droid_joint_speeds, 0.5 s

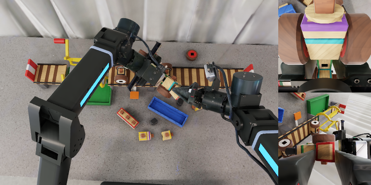R joints 1 87 46 -4 -50 33, 353 -110 268, 43 77 -47, -6 54 84, 31. L joints -23 139 121 -60 46 112, 422 -65 225, -15 -73 -67, 69 -56 46, 31. Camera 150 3 845, 33 1 -94, -1 -100 -1

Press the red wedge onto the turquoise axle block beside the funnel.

[-0.04, 0.03, 0.01, 0.01, 0.01, -0.03, 1.00, 0.00, 0.00, 0.00, 0.00, 0.00, 0.01, 1.00]
